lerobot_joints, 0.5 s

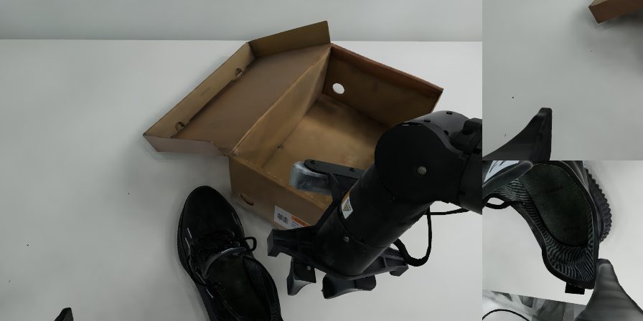R joints 41 88 -64 17 61 35, 200 -57 136, -10 25 -96, -4 -97 -25, 37. L joints -15 -2 3 1 24 -5, 168 266 124, 90 -18 -41, -17 -98 5, 100. Camera 34 32 581, 61 -2 -79, 0 -100 2
{"right_j1.pos": 41.1, "right_j2.pos": 88.2, "right_j3.pos": -63.9, "right_j4.pos": 16.7, "right_j5.pos": 61.2, "right_j6.pos": 35.1, "right_grip.pos": 37, "left_j1.pos": -15.3, "left_j2.pos": -1.9, "left_j3.pos": 2.9, "left_j4.pos": 1.0, "left_j5.pos": 23.9, "left_j6.pos": -4.8, "left_grip.pos": 100}

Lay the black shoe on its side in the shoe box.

{"right_j1.pos": 43.5, "right_j2.pos": 94.6, "right_j3.pos": -70.9, "right_j4.pos": 19.6, "right_j5.pos": 66.2, "right_j6.pos": 38.1, "right_grip.pos": 36, "left_j1.pos": -15.3, "left_j2.pos": -1.9, "left_j3.pos": 2.9, "left_j4.pos": 1.0, "left_j5.pos": 23.9, "left_j6.pos": -4.8, "left_grip.pos": 100}
